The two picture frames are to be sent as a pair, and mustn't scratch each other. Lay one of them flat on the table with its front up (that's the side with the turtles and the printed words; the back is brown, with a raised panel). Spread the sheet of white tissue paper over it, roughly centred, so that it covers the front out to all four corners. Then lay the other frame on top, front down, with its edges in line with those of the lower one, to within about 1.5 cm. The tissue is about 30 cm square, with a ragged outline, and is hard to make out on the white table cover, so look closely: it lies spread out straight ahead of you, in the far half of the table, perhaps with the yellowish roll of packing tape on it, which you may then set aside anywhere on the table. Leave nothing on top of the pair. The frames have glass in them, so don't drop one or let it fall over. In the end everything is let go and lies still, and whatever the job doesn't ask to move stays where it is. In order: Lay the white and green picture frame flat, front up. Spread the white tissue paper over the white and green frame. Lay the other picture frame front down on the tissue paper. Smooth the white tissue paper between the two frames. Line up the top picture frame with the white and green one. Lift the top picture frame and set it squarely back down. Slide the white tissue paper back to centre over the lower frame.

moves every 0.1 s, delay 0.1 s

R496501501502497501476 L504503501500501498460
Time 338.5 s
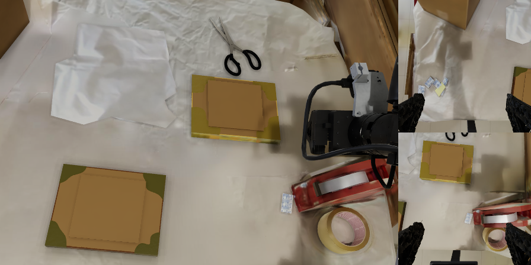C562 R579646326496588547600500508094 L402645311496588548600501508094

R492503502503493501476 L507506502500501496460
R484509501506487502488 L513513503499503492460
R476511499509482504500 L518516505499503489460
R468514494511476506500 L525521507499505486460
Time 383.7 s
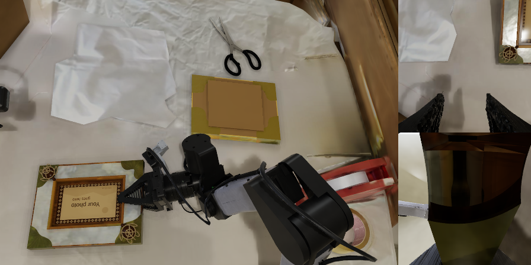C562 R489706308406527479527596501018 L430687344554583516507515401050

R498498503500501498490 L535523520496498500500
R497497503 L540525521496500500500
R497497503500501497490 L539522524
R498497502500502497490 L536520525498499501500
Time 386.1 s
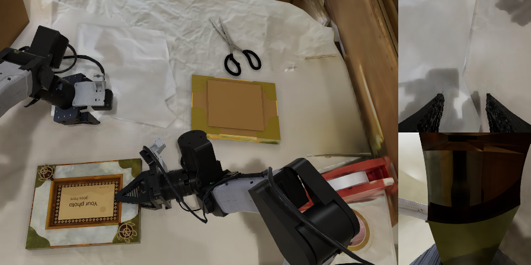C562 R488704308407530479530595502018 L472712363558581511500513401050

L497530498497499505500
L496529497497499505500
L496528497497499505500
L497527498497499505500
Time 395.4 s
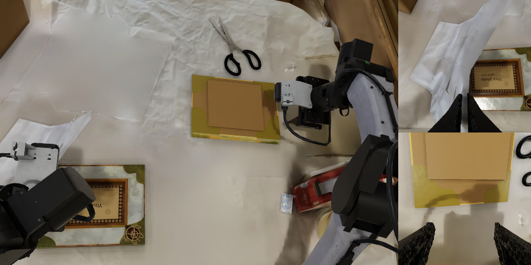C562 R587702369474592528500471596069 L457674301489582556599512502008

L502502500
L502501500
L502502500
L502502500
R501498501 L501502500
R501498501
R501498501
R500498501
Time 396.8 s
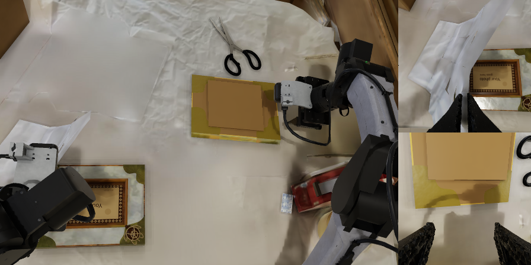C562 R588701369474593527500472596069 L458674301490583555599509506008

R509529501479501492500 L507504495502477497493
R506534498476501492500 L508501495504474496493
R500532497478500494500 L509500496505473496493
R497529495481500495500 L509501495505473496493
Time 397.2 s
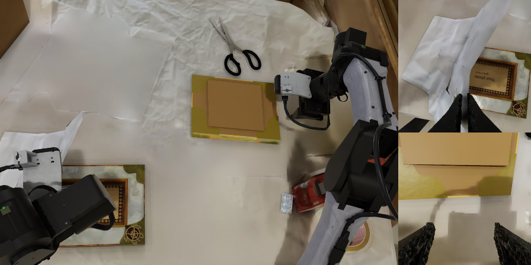C562 R591707376480596518501482598069 L462677298484584551597504525008

R495525491484500496500 L516504497505476496493
R496522490486500497500 L522508500505480496493
R496518490488500497500 L528512502505486497493
R497515491490500498500 L531515504506491497493
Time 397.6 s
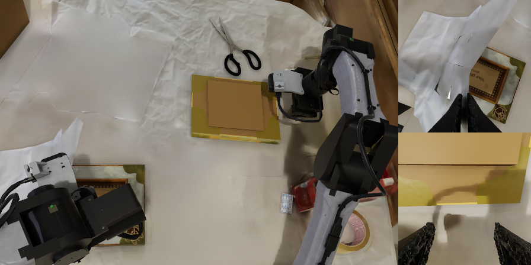C562 R590713378481598510501490600069 L470680297479585548590497545008

R497513490491499498500 L531514505506494497493
R498511489492499498500 L535515507507497496493
R498511489492499498500 L540516510507499496493
R498511488492499498500 L543518510508500496493
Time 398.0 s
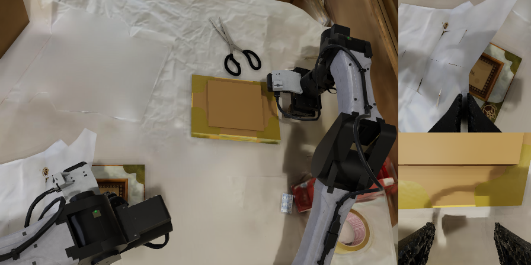C562 R590714378481598508501492600069 L479686297478585548587495549008

R498510488492499498500 L545520510507501496493
R498511488492499498500 L545520509507501496493
R498511489492499498500 L543519509507501496493
R498509490493499498500 L542520509507500497493
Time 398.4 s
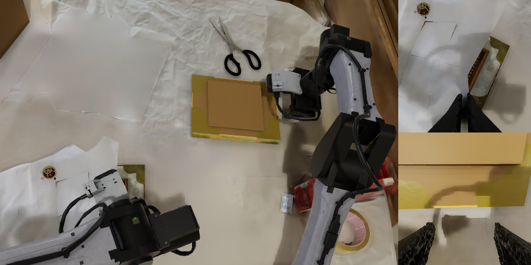C562 R590714378482598507501493600069 L491694298481585549587492548008

R499506492495499498500 L541522508506500498493
R500501495 L534519507506500499493
R501499498 L529519506505501500493
L525517505505501501493
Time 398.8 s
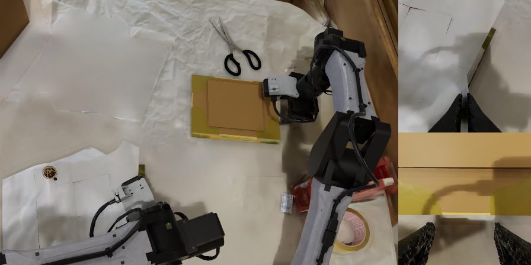C562 R590717375484599501499499600069 L502702298483585550587490548008

L524515506505501501493
L518512505504501501493
L514511504504500502493
L512509504504500502493
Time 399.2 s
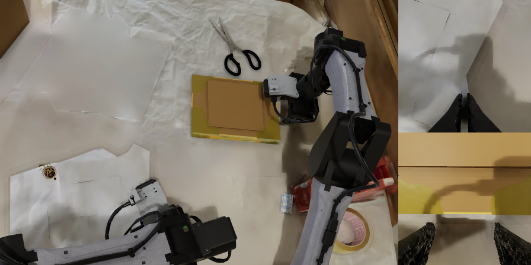C562 R590717375484599500499499600069 L508706299483585550587489547008

L512510503504501503493
L509510502503501503493
L508509502503501503493
L508508502503501503493
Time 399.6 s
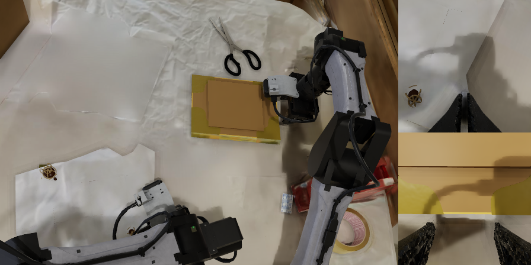C562 R590717375484599500499499600069 L511709300483585551587489547008

L509509502503501503493
L507509501503501503493
L504507500503501504493
L502505500503501503493
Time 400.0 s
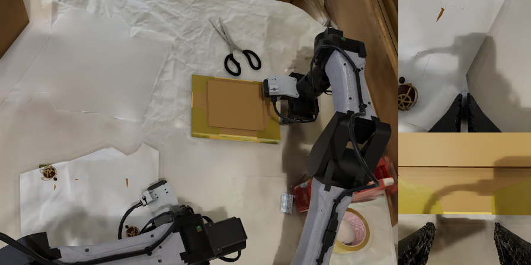C562 R590717375484599500499499600069 L513710300483585551587489547008

L502503501503501503493
L501503501503501503493
L501503501503501503493
L501503500503501503493
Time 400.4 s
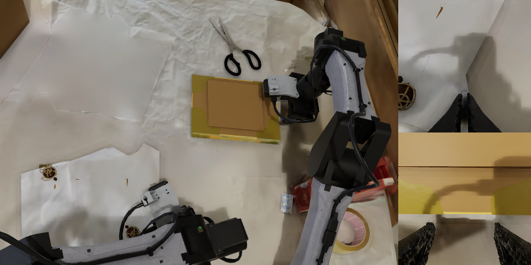C562 R590717375484599500499499600069 L513710300483584551588489547008

L500502500502500503493
hold
L498499501
L496499500
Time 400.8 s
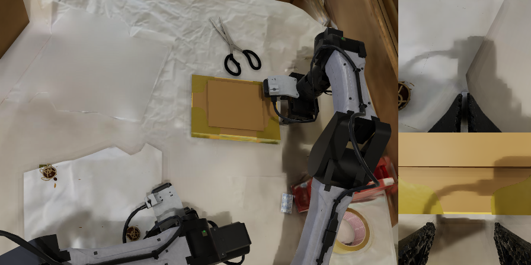C562 R590717375484599500499499600069 L514711300482583553588489546008

L496500499
L496500499
L497500499
hold
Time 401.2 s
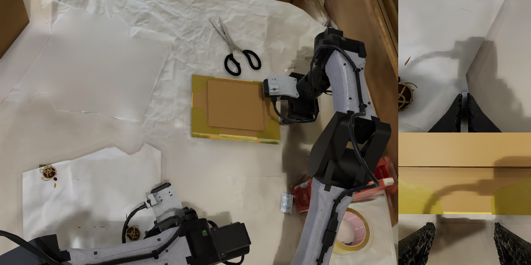C562 R590717375484599500499499600069 L514711300481583553588490546008

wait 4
R498499501 L501501501500501499493
R497499502501501501500 L502501501
R493499502 L502501502500503499493
R488499502 L502501503500505499493
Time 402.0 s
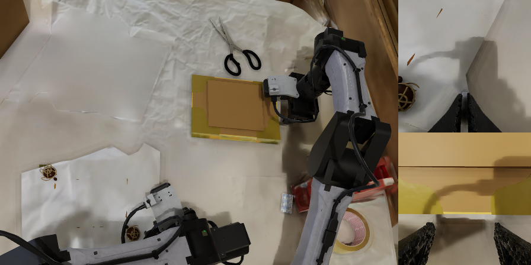C562 R590717375484599501500499600069 L513711300481583553588491546008

R473498501501500505500 L502501504500507499493
R459497500500499509500 L503500504501508498493
R461495500501499510500 L505497504501507496493
R458492501501500511500 L506493505502507495493
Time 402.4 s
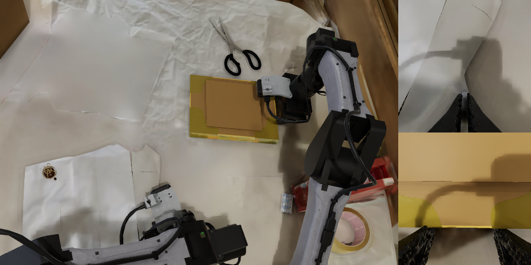C562 R585718375482598500499500600069 L512714300480583553590495542008

R455491500501501512500 L506489506502507494493
R448491499501500513500 L505488507502506494493
R443491498501500513500 L504488507502505494493
R440491498501499514500 L503488507501504494493
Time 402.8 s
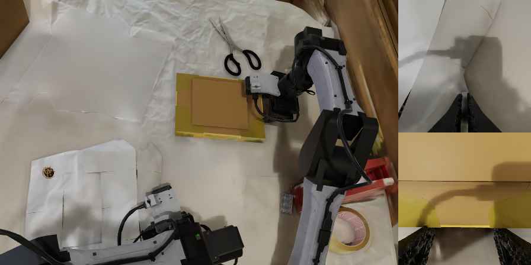C562 R575718376475597500499500600069 L512715300483583554593495537008

R441491499501499514500 L502488506501503494493
R442491499501500514500 L502488506501502494493
R444491499501500514500 L503488506501501494493
R444491499501500514500 L503488506501501494493
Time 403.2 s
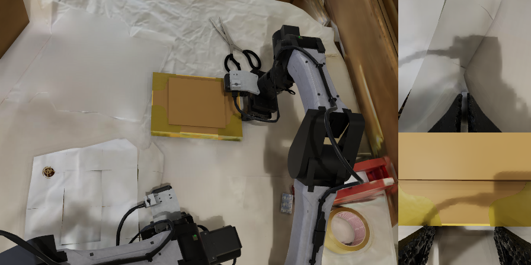C562 R560718376467594500497499600069 L512715300484582554594495535008

R444490499501500514500 L503488506501500494493
R443490498500500514500 L503488506501500494493
R443490498500500514500 L503489505501500495493
R444490499500500515500 L504492503501501496493
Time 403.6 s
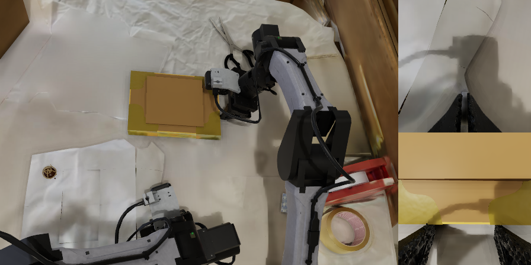C562 R546718375460591500496499600069 L512713301485582555593493535008

R445491499500500515500 L504497500
R446493498500500514500 L503501499
R447495498499499514500 L502502498
R459496497499499511500 L501501498
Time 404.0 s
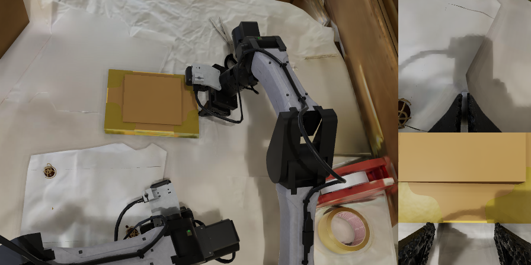C562 R532716376452588500496497600069 L512711302488582556593490534008

R463498498498499511500 L501501498
R466500499498499510500
R472501500499500509500
R473503500499499508500
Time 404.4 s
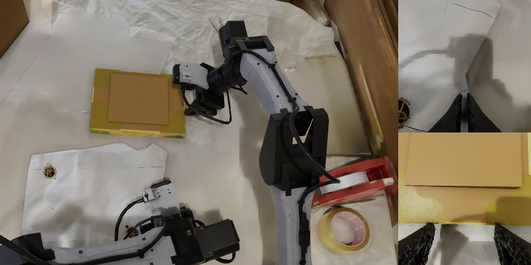C562 R524714375447585499495498600069 L512711302488582555593490534008

R476505499499498507500
R482506500499498506500
R486507501499499506500
R491508502499499510500
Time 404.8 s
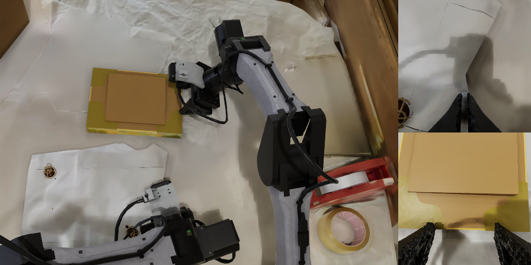C562 R521714375444583499495497600069 L512711302488582555593490534008

R494507503499499514500
R498509501498499518500
R501509500498499521500
R504511499498499517500
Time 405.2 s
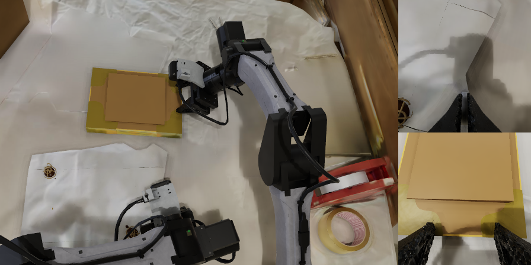C562 R519713375435576500495497600069 L512711302488582555593490534008

R505513498498499511500
R505514498499498506500
R504514498499498503500
R503514498499498503500
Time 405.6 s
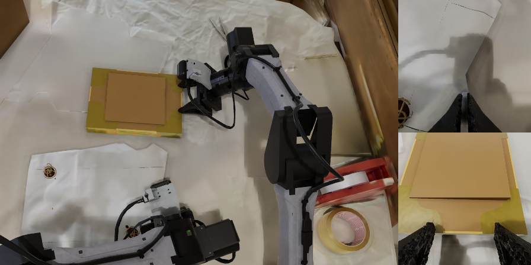C562 R520713375428569499497498600069 L512711302488582555593490534008

R502514498499499503500
R501514497499499502500
R500514497498499502500
R499512497
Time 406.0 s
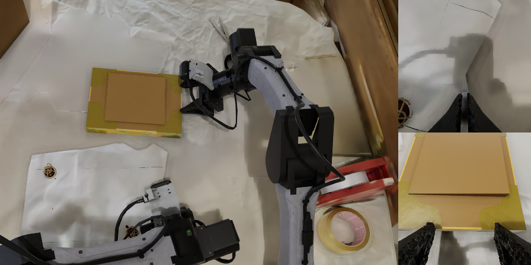C562 R522714376427568500497497600069 L512711302488582555593490534008

R498510497
R498508498
R498507498
R498507497
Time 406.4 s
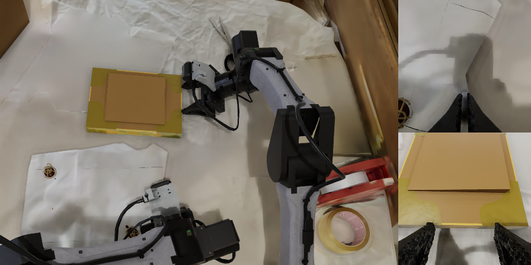C562 R522714376425567499497498600069 L512711302488582555593490534008

R498507497
R499507498
R499507497
R499507497
R499507498
